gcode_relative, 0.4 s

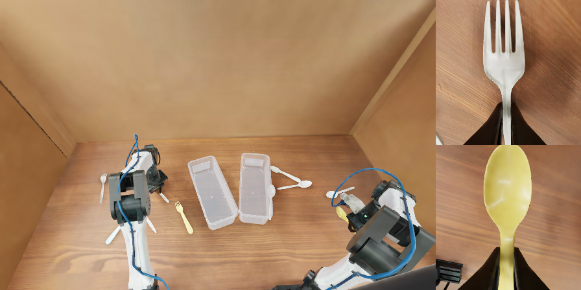R 192 -473 103, -1 1 -100, 29 -96 -1, 14. L 428 293 17, -6 -1 -100, 67 -74 -3, 8. Camera -66 52 891, 66 -4 -75, -5 -100 1

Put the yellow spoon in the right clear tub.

T1 G91 G1 X0.0 Y0.0 Z0.0 A0.0 B0.0 C0.0 S0.0
T2 G91 G1 X-1.0 Y-14.8 Z53.3 A-0.2 B-0.3 C0.5 S0.0
